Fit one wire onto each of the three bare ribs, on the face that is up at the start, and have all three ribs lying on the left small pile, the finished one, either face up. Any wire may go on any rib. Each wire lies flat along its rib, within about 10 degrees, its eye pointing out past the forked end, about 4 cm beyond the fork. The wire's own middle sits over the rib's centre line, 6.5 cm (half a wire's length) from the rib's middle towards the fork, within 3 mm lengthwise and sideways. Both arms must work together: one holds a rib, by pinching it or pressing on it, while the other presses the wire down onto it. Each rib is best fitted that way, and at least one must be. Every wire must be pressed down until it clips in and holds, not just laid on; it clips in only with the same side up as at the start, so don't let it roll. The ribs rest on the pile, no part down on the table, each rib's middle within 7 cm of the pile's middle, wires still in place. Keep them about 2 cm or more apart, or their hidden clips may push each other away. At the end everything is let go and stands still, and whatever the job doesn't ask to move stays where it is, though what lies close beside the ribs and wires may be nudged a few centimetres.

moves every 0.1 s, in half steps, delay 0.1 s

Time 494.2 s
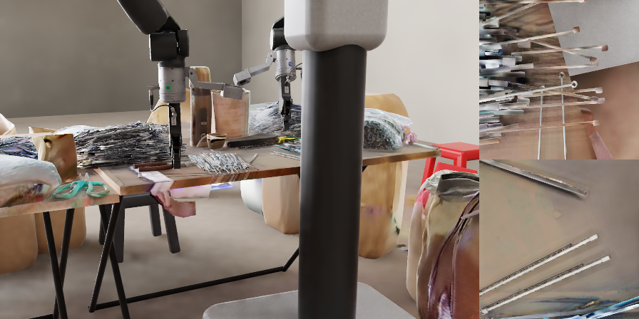C512 R533559618502591458495542591000e590448625 L467570548501600500518500402005e428442510

L496518494
L494518496
L494512496
L492506496
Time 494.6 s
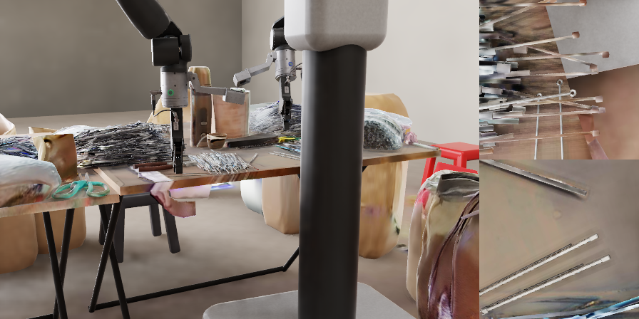C512 R533559618502591458495542591000e590448625 L468572548501600501519500402005e429444511

L492504496
L492504496
L492504496
L492504498
L492504498
L496502498
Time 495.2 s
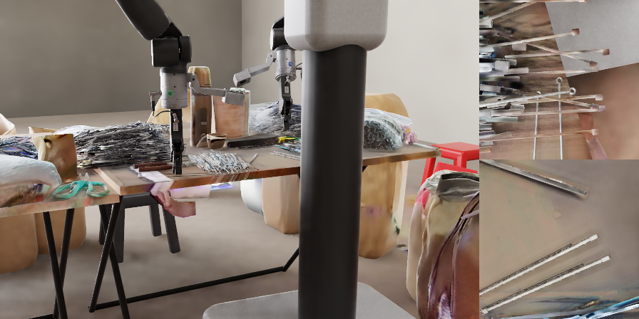C512 R533559618502591458495542591000e590448625 L467573548500600500519500402005e429444511

hold
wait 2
L500506500
L500512500
L500510500
